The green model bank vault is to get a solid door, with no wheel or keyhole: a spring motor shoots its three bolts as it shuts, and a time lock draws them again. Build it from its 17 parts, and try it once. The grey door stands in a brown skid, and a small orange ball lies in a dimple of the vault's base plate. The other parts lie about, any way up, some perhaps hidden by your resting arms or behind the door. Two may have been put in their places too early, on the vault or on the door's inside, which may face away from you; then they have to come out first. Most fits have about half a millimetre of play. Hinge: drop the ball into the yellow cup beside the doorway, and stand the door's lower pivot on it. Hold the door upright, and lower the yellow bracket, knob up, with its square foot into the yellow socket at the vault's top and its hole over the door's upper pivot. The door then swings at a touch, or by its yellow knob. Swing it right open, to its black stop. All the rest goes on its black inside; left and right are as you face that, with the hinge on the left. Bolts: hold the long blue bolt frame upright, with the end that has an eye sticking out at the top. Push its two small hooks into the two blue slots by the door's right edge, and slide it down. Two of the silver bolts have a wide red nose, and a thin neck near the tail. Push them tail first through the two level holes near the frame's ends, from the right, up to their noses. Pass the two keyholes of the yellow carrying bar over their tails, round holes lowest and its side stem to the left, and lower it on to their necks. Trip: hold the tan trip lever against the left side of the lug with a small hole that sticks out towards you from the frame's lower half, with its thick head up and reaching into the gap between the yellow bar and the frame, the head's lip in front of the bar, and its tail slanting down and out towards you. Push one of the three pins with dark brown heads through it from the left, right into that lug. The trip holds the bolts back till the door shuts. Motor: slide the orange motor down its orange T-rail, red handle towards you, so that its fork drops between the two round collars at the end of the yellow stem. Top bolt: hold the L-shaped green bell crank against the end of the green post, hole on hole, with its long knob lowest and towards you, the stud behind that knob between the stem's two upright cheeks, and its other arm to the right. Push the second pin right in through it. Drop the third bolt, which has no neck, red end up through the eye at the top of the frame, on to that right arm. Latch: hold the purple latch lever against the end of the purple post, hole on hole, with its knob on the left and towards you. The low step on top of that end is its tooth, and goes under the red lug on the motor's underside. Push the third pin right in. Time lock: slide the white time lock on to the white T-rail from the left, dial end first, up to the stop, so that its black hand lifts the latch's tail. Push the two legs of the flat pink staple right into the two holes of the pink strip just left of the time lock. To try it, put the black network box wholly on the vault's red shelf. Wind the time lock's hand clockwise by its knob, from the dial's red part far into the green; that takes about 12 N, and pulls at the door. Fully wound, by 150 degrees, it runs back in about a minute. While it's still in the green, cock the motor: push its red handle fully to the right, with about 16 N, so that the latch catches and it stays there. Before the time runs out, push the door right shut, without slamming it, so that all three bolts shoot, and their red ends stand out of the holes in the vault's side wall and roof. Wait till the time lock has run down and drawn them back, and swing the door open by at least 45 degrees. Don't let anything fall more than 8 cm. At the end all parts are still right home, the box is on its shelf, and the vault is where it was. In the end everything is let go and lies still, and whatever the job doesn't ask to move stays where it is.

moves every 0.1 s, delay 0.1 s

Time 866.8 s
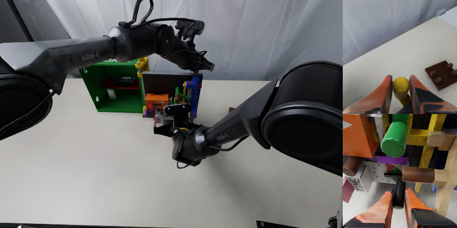C544 R506608355491548587600502509015 L524561375553557563577501436020

R504548476485496496490
R504560470481494494490
R504560470481494494490
R502568463477492493490
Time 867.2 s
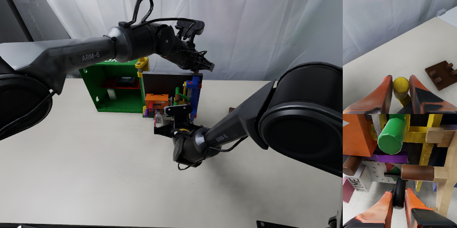C544 R506610355490548587599504509015 L524561375553557563577501436020

R503565463477492492490
R502572457474491491490
R503571457474492491490
R503569457474492491490
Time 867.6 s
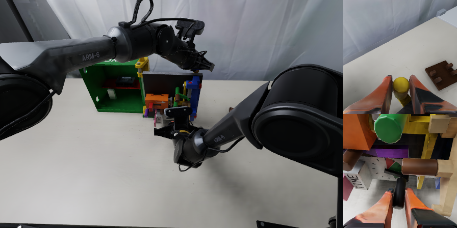C544 R505611355489548587599505510015 L524561375553557563577501436020

R504567457475492491490
R504566458475492491490
R504566457475492491490
R504566457475492491490
R504566458475492491490
R504566458475492491490
R505566457475492491490
R505566457475492491490
R505566457475492491490
R504566457475492490490
R505565458475492490490
R500500500500500500490
hold
R501508496
R500511494496498498490
R495522487493496497490
R491532481491493495490
R487541475488491494490
R485549470486489493490
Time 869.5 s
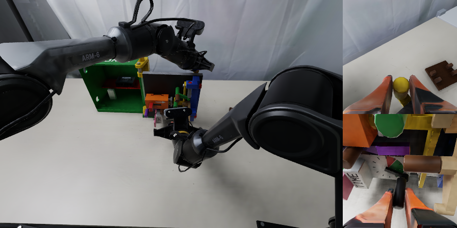C544 R505612355489548587599506509015 L524561375553557563577501436020

R476555463482485493490
R467560455478482492490
R469557456479482492490
R473554457480483492490
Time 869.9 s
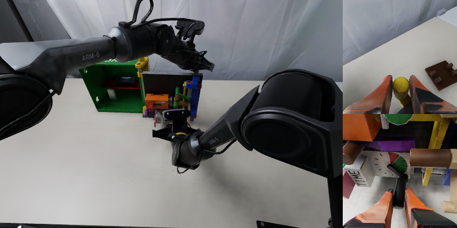C544 R503614355488548587599507510015 L524561375553557563577501436020

R476552457480484492490
R468557451477481492490
R468558450477481492490
R470556451478481492490
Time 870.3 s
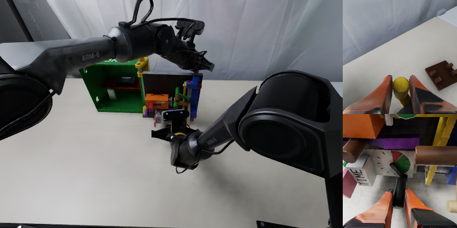C544 R503614355488549587599507510015 L524561375553557563576501436020

R471556451478481492490
R471556451478481492490
R471556451478481492490
R471556451478481492490
R471556451478481492490
R471556451478481491490
R471556451478481491490
R471556451478481491490
R471556451478481491490
R471556451478481492490
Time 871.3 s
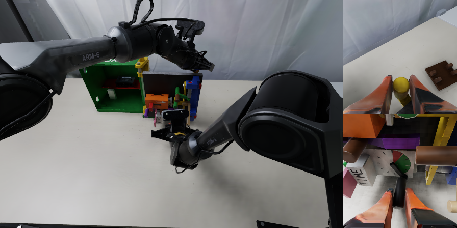C544 R503614355488549586599507510015 L524561375553557563576501436020

R471556451478481492490
R500500500500500500490
hold
R496507495498498499490
R495508494497497499490
R495508495497497499490
R495508495497497499490
R498506495497497499514
R501505495497497499505
R500505495497497499515
R501502497498499500510
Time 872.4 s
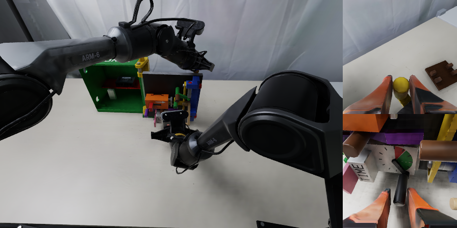C544 R502616354487551585599505512025 L524561375553557563576501436020

R501499499499500501507
hold
hold
R501498499
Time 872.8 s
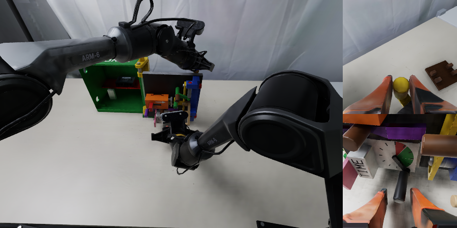C544 R503616354487552585599504513032 L524561375553557563576501436020

R501495494
R500492488
R501488481
R501485475
R500480474501500502507
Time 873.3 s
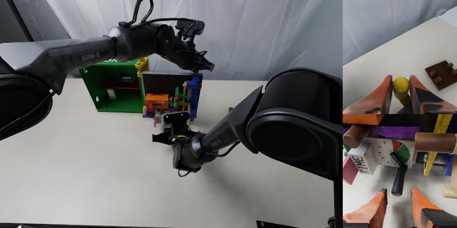C544 R504615350487553584599504513032 L524561375553557563576501436020

R499476476501501502507
R492471483505499502516
R486468489509497501513
R482466496511495500519
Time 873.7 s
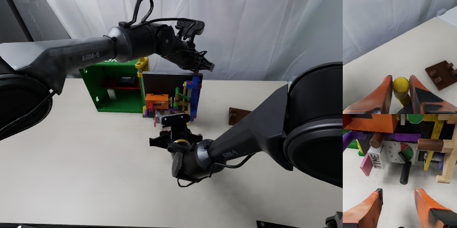C544 R501607343484550585599504516050 L524561375553557563576501436020

R480465500511495500513
R480464505511496501517
R480463509510496502511
R483467510509497502510
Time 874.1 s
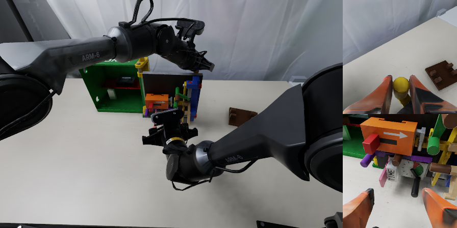C544 R496599343480542589598500522073 L524561375553557563576501436020

R484471509508497502505
R489478507506498502500
R494484505504499503500
R497488503503500503500
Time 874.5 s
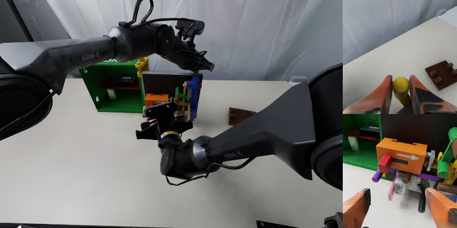C544 R492594345478538590597498525077 L524561375553557563576501436020

R497489503502501503500
R498490503502501503500
R498490502502501503500
R499491502502501504500
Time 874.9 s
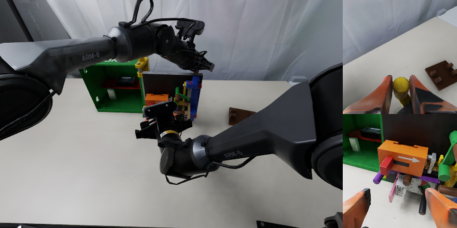C544 R492594345477537590597497525077 L524561375553557563576501436020

R498491502502501504500
R499491502502501504500
R499491502502501503500
R499491502502501503500
R498491502502501503500
R498491502502501503500
R499492502502501503500
R498492502502501504500
R498492502502501504500
R498492502501501503500
R498492501501500503500
R498492501502500503500
R498492501501501504500
R498492501501501503500
R499488504503501505500
R500484506504502506500
R500483511504503507500
R499482514504503507500
